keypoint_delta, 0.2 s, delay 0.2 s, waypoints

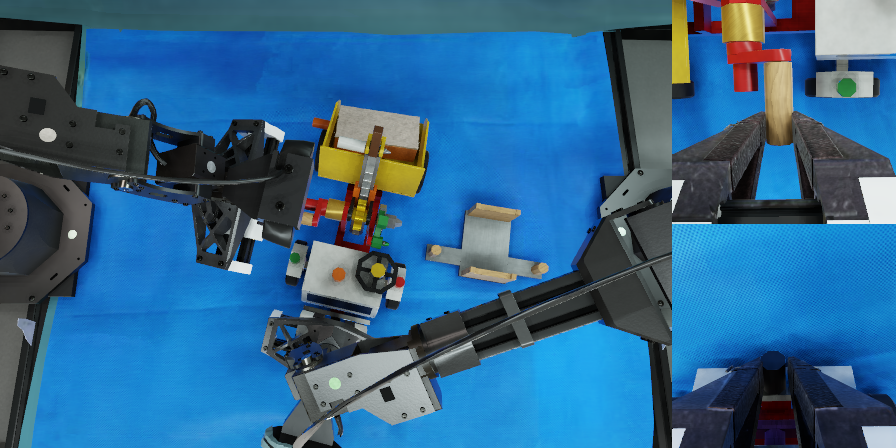R 3 631 3, 6 97 25, -97 0 24, 12. L -54 514 133, 50 87 -1, -22 11 -97, 13. Camera 657, 1 97 23, 100 -1 0

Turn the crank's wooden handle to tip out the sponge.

R499501503491498506514498501 L499510493505496509500499483
